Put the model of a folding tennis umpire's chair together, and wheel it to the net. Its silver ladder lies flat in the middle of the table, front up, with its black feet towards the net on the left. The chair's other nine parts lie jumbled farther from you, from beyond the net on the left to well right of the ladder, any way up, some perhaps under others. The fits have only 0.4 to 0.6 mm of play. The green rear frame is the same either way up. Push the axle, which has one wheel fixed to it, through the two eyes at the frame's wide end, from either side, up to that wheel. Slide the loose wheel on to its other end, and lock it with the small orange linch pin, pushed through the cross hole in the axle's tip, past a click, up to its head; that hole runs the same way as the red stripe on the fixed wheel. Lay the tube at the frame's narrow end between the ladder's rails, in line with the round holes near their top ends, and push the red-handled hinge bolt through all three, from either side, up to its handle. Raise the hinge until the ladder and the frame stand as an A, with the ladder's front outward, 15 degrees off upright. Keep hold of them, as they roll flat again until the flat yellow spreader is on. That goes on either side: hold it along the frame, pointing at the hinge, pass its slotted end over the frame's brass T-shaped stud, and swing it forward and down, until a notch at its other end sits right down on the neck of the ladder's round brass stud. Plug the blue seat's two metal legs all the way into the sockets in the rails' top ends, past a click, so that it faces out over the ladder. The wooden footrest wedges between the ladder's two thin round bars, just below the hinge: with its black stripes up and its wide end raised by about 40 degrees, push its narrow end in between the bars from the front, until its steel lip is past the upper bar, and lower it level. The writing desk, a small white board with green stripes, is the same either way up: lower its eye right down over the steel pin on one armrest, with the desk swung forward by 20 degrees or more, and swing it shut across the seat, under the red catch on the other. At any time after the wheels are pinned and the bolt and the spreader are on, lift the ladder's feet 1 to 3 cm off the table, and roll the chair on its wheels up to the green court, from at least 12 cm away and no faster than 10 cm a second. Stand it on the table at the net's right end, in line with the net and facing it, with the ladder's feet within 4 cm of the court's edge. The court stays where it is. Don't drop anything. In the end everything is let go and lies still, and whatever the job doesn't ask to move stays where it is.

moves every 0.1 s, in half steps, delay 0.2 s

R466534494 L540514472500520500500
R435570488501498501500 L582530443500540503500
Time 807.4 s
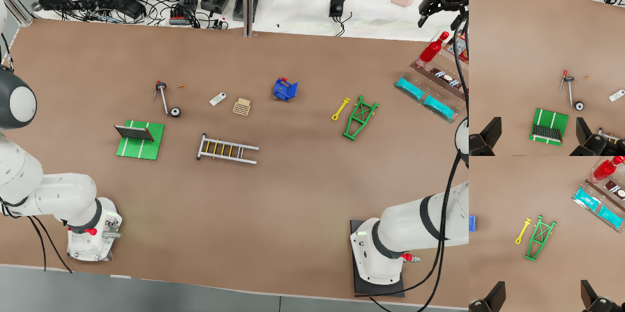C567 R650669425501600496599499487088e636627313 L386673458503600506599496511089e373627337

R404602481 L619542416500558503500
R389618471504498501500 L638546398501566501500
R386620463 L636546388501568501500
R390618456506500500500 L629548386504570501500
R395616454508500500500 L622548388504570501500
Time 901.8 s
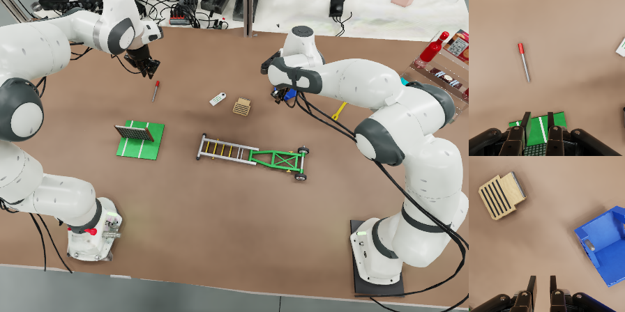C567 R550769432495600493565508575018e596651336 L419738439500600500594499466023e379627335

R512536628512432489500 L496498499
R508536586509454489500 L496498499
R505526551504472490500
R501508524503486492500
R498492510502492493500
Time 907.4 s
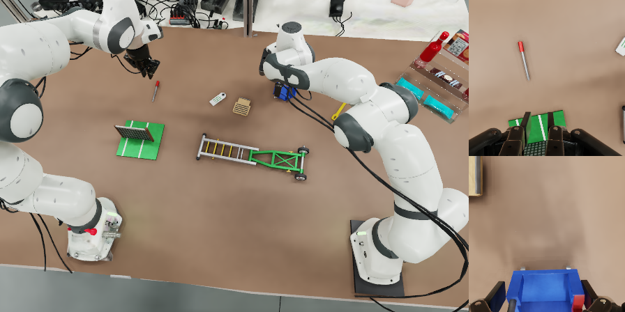C567 R553785455503600500525500597088e594674352 L419737438500600499594499467023e379626334

R493504507
R496502504
R499502504
hold
hold
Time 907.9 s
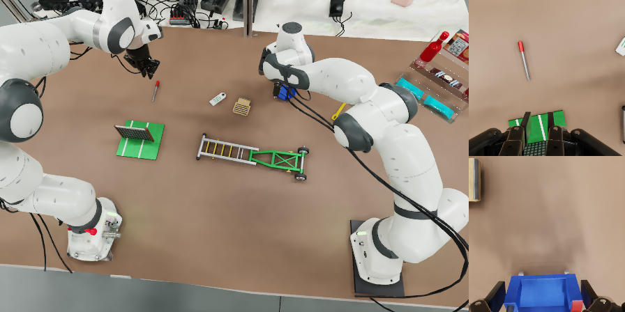C567 R552785456501600501526499597088e594674353 L419737438500600499594499467023e379626334

hold
hold
R499500499500498500460
R500500500500498500460
R501500499500498500460
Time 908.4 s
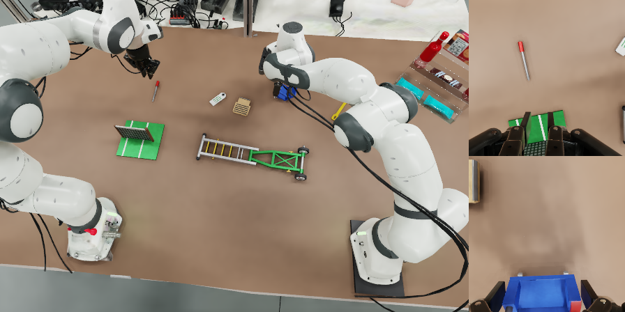C567 R552785457500600501526499596087e594674353 L419737438500600499594499467023e379626334

R501500499500498500460
R501500499500498500460
R501500499500498500460
hold
hold
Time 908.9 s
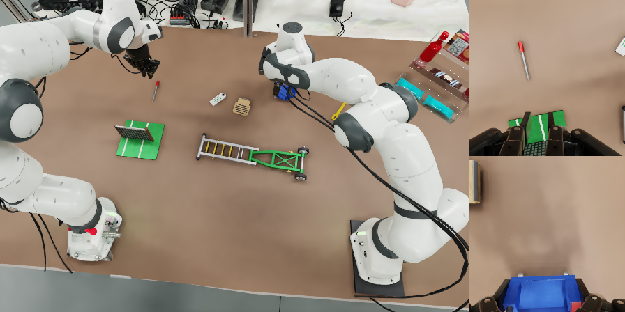C567 R552785457500600501526499596077e594674353 L419737438500600499594499467023e379626334

hold
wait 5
R501476499
R501450499500502500490
R472438468499494499490
R446430438499484499490
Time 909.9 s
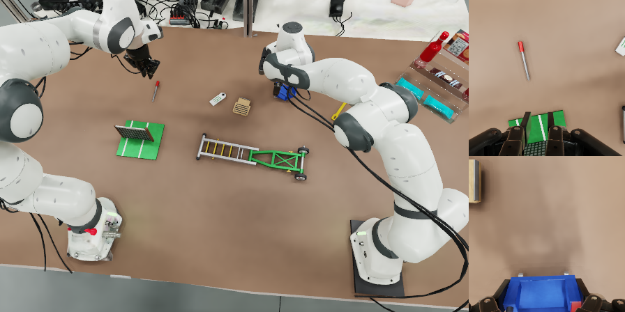C567 R552785457500600501525499597077e594674352 L419737438500600499594499467023e379626334

R418440395497474497490
R405454361496466496490
R408466344497462494490
R418472340499462493490
R432474338500460494490
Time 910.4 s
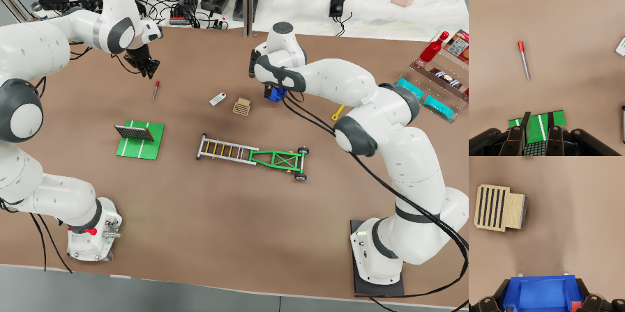C567 R537778446498600501513499599077e591667347 L419737438500600499594499467023e379626334

R445474336500460494490
R456472334501460496490
R463472332501460496490
R473472328503458494490
R480474327503458494490
